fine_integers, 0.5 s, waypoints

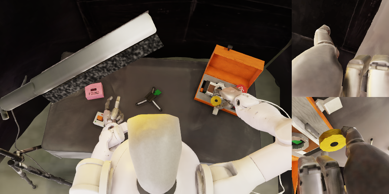R 425 -339 103, -3 20 -98, -100 -9 1, 51, tips -44 -73 200, -41 -136 198, -18 -80 97, 2 -80 89, 20 -86 80. L 408 192 136, 89 -45 6, 30 47 -83, 93, tips -55 53 197, -54 164 195, -16 78 99, 5 79 94, 23 83 83. Camera 9 25 1272, 34 2 -94, 3 -100 -1
42535,-33909,10335,-22140,20291,2438,5085,-4353,-7320,19955,-4136,-13567,19846,-1775,-7961,9688,162,-8006,8877,2032,-8604,7984,40809,19250,13557,-4165,15673,-11465,9251,-5531,5278,19692,-5420,16367,19507,-1638,7790,9899,468,7934,9412,2254,8347,8321

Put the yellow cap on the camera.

50437,-37520,9658,-22572,19763,2387,4220,-4353,-7319,19955,-4127,-13535,19844,-1774,-7961,9689,162,-8007,8877,2032,-8605,7984,40813,19257,13566,-4171,15674,-11472,9472,-5517,5314,19702,-5389,16301,19531,-1633,7782,9908,464,7940,9405,2253,8348,8320
